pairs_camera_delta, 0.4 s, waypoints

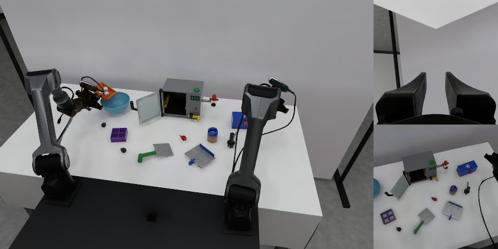R 397 -101 1180, 60 -9 79, -68 -58 45, 24. L -447 -139 1360, 24 -31 92, -84 -54 4, 10. Camera 888, 0 -76 -65

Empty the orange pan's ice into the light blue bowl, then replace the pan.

R: position x=+0 y=+0 z=+0 grip=+1 | L: position x=+7 y=-7 z=-6 rotation rx=+1.2 ry=-10.0 rz=+17.8 grip=-10
